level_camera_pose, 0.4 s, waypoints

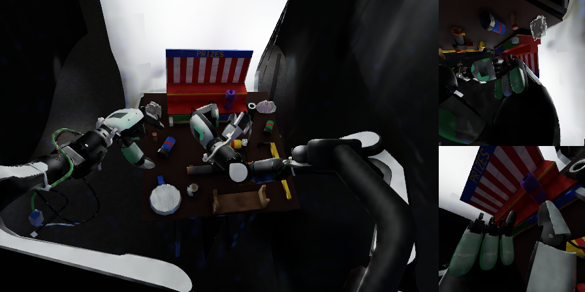R 99 684 574, 31 63 71, 90 4 -44, 52, tips 45 110 70, 47 34 76, 21 76 6, 35 73 -11, 48 72 -25. L -90 688 437, 89 45 -7, 11 -7 99, 97, tips 27 -131 74, 27 -7 78, 20 -73 13, 36 -71 1, 49 -73 -16. Camera 800, 11 83 55, 99 -13 0
R525671394531563571590504456052t500500500i500500500m500500500r500500500l500500500 L477672359589545493511493599097t500500500i500500500m500500500r500500500l500500500

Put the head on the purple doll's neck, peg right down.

R516661368517592535577510437059t500499500
